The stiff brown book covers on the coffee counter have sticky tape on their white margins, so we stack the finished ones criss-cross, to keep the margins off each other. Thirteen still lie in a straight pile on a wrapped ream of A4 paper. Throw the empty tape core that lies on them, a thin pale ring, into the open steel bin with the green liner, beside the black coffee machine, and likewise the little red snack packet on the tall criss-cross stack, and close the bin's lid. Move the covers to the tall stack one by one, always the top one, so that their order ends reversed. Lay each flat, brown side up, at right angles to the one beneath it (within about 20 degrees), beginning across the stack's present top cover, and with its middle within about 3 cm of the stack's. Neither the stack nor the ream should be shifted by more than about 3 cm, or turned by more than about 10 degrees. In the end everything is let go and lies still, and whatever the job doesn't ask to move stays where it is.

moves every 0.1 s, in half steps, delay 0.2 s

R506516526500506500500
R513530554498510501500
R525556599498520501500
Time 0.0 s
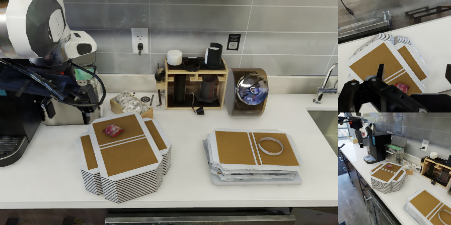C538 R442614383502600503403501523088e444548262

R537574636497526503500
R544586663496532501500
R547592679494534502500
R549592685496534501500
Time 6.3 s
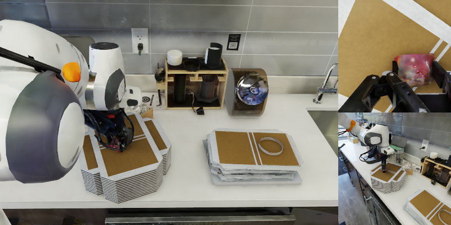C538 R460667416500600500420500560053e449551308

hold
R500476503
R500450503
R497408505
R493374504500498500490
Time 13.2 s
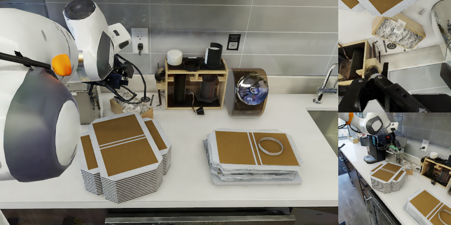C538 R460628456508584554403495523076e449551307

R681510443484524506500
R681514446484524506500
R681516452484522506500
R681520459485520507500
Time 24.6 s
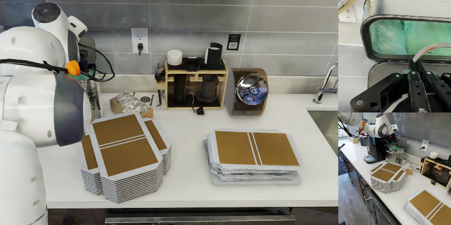C538 R411634492490577563401500485004e441570337

R500496497
R502498496
R501500494
R501500494
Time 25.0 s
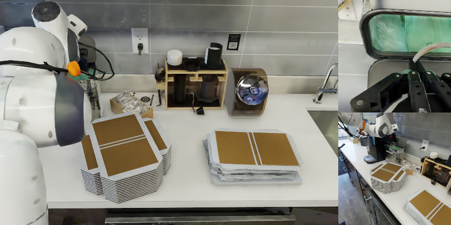C538 R411633493490577563401500485004e441571338

R501500494
R501500494
R501500494
R501500494
R501500494
R501500494500498500527
R501500494500498500527
R501500494500498500524
R502500496500498500514
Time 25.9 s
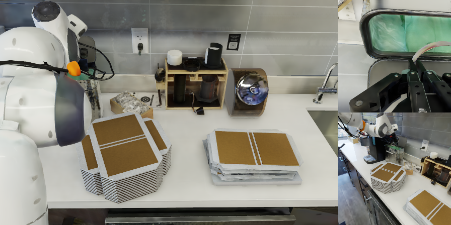C538 R411633493490577563401500485011e441571338

hold
hold
hold
hold
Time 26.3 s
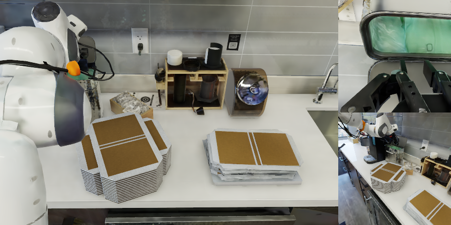C538 R411633492490577563401500485031e441570337

hold
R496500501
R496500501
R496500501
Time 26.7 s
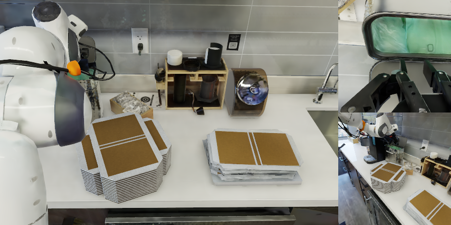C538 R412633492490577563401500485031e441570337

hold
hold
R501470514513504503500
R500442526527506504500
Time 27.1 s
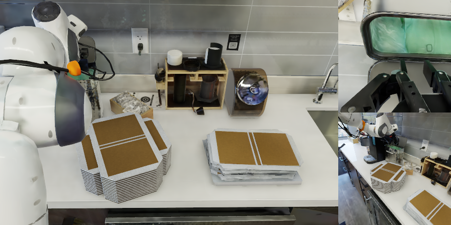C538 R411633492490577563401500484031e441570337

R503408539541508505500
R506386545549512506500
R502396558545512504500
R496414571537510503500
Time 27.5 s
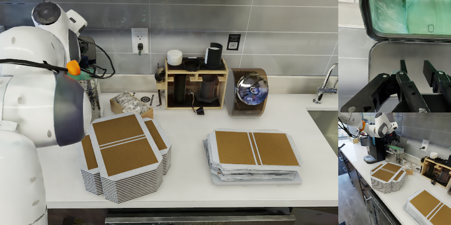C538 R411624496489567574401499485031e441570337

R489448584523508502500
R485472601516506500500
R483494611510504500500
R481510615506504501500
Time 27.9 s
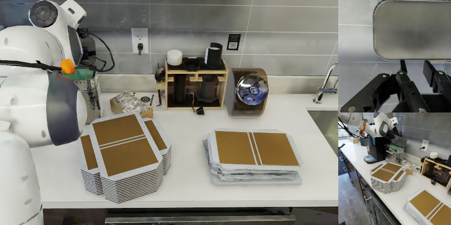C538 R412610503490553584401499489031e439572338

R482522598
R483528579
R485532557
R486534540
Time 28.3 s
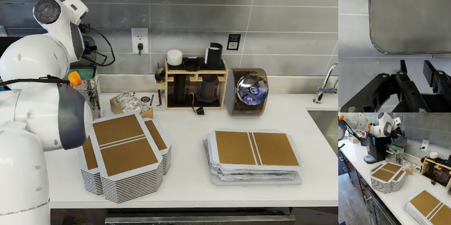C538 R412611515491551585400499490031e438583347

R487526521
R488520507
R490514490
R491510476
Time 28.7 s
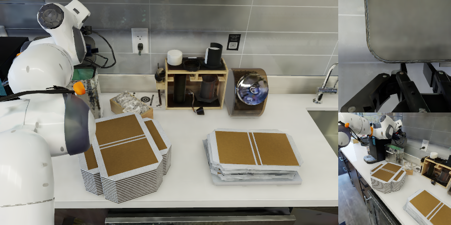C538 R412615519491550586400499491031e437590351

R493508457
R497506440
R499508423495502497500
R503510412495502497500
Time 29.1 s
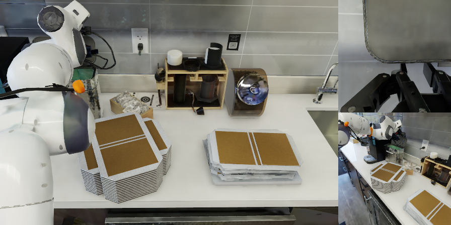C538 R411614518490548587401499490031e438588350

R505520402493502498500
R505528397493502498500
R508532394493502498500
R507532396493502498500
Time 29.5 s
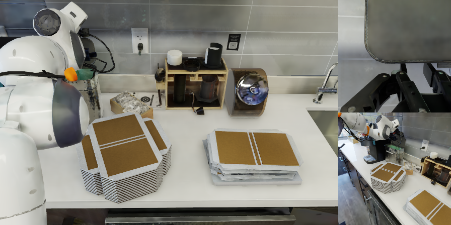C538 R411613509490547588401499489031e438578343

R507512393494502499500
R506492391494502499500
R504478392
R503472397
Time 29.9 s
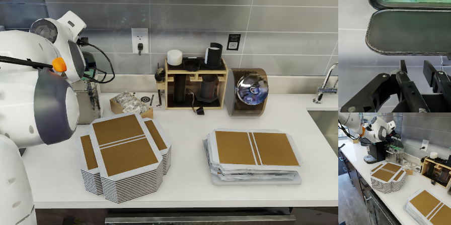C538 R413616497491549587401500489031e437568334

R500480422
R498492447
R497500471
R494506487
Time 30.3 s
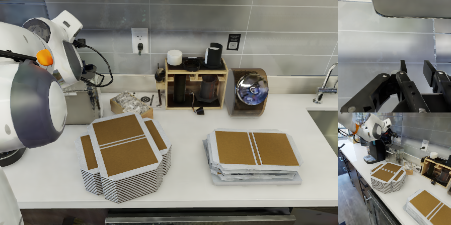C538 R414612485491550586401500490031e437560324

R493504495
R492502499
R493498501
R494498502
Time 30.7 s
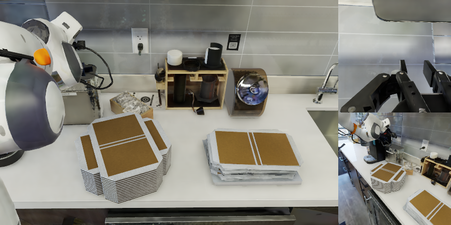C538 R414613482491550586401500490031e438558322

R497496503
R500496503
R501496504
R501498504
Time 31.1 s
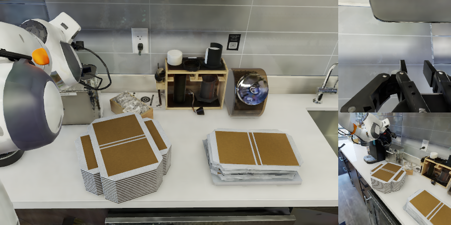C538 R413613482491550586401500490031e437558321

R501498504
R500498503
hold
hold
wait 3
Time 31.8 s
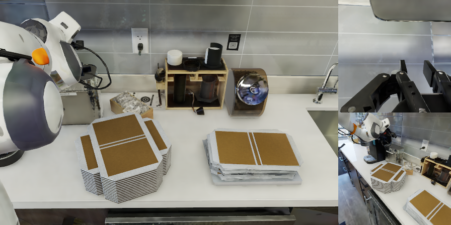C538 R413612482491550586401500490031e438558321

R527510495498496494525
R555516491493492488525
R591528482489488481522
R592524476489488481512
R606528464485484476500
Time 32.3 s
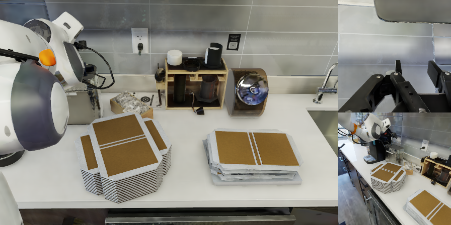C538 R417613483491551585401502488048e440558322

R576524463488486479500
R592532455484480474500
R572528458486484480500
R607538450483478473500
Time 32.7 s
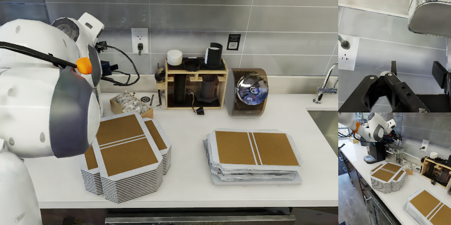C538 R433617481492556582402512483056e451558321

R639546445479474465500
R669554441476470458500
R685556441476468458500
R681558443476466458500
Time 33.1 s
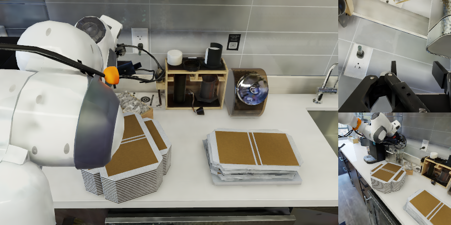C538 R450621476493564577407523472056e459557317

R675558448477466462500
R669558453478466464500
R667554460480468467500
R668552465482468468500
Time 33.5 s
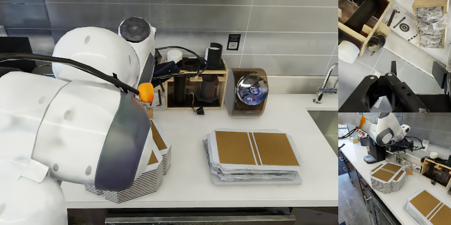C538 R482630467499574567419538456056e469557313

R672552466483468470500
R679554469483470470500
R682554469484470472500
R683554470485472473500
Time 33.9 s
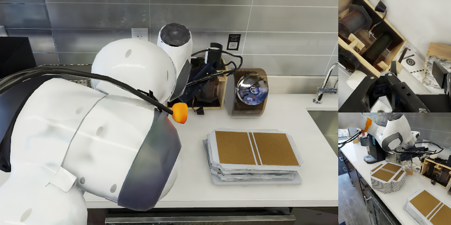C538 R509639460504581559433546442056e478560312

R682554472485472473500
R683556473485474473500
R680556476485474476500
R680556478485474476500
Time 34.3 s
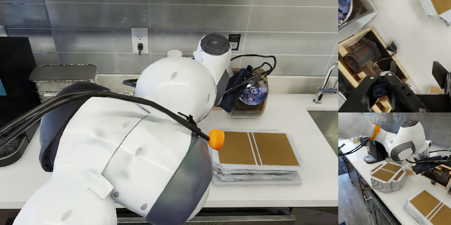C538 R538647453511584552447550431056e488566313

R658558484488476479500
R639560489490478482500
R589562501495484488500
R549562509498488494500
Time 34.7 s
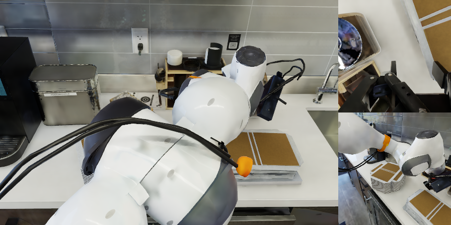C538 R565656446518587547461550422056e497575315

R517554517500490497500
R501544520502492499500
R498528520503494497500
R501518517
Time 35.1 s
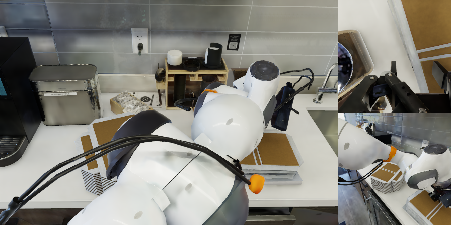C538 R574666444519588545466548419056e503583317

R501512514
R503510513
R503510513
R502512512
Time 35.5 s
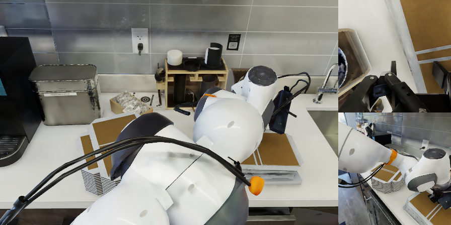C538 R573669445518588545467548419056e503584318

R502512512
R502516512
R500516510
R500516510
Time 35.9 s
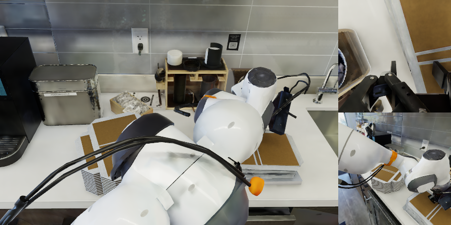C538 R574670445519587545467549419056e503585318

R500516510
R500516510
R500516510
R500516510
R499516508
R498516507
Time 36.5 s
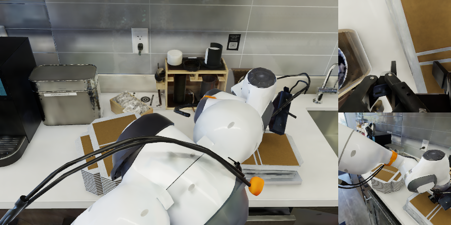C538 R574670446519587545468549419056e503585319

R497516505
R497516505
R497516503
R497516503
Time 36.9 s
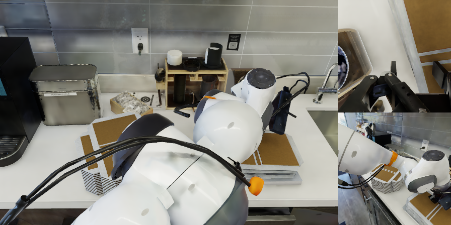C538 R574670447520587546469550419056e503586319

R497516503
R497516503
R497516503
R497516503
R496516501
R495500504
R497486505
R498486525
R496484545
R497486562
R497486572
R501492564
R507496552
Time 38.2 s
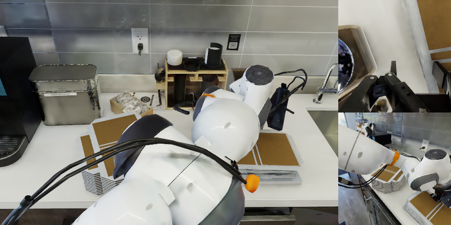C538 R574670452519586546470550419056e503589323

R510502531
R510506515
R509500505
R507492499
